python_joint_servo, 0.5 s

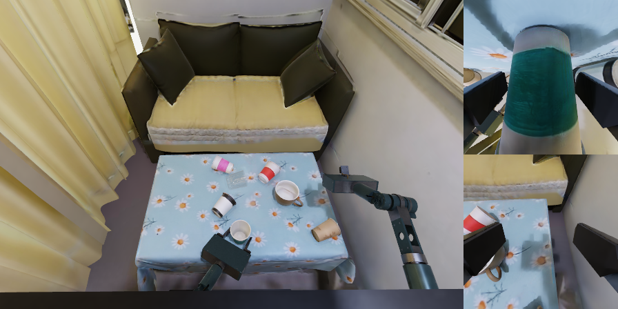R joints -99 78 100 -102 21 46 -8, 608 -416 178, 75 0 -66, -2 -100 -2, 80. L joints -81 -97 152 -52 109 35 64, 418 -37 43, 78 -46 -43, 50 86 0, 79. Torso joints 18. Base. Camera 107 1 908, 64 -1 -77, -1 -100 1
right.servo_j([-1.734, 1.355, 1.744, -1.780, 0.365, 0.803, -0.138])
right.gripper.move(0.080)
left.servo_j([-1.422, -1.691, 2.661, -0.901, 1.896, 0.616, 1.111])
left.gripper.move(0.079)
torso.move(0.018)
base.move(0.000, 0.000, 0.000)

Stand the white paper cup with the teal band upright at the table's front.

left.servo_j([-1.339, -1.629, 2.657, -1.071, 1.836, 0.609, 1.242])
left.gripper.move(0.080)
